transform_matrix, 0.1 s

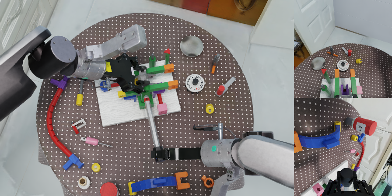R 306 -27 125, 7 72 -69, -18 69 70, 24. L 487 30 159, 18 -68 -71, -96 -26 1, 31. Camera 123 -6 1075, 32 2 -95, 6 -100 0
right matrix: -0.980 -0.185 0.068 0.306 -0.079 0.686 0.724 -0.027 -0.181 0.704 -0.687 0.125; gripper: 0.024
left matrix: 0.191 -0.965 0.181 0.487 -0.684 -0.263 -0.680 0.030 0.704 0.006 -0.710 0.159; gripper: 0.031

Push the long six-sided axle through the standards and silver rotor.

right gripper: 0.000
left matrix: 0.191 -0.965 0.182 0.487 -0.686 -0.264 -0.678 0.030 0.702 0.004 -0.713 0.156; gripper: 0.000
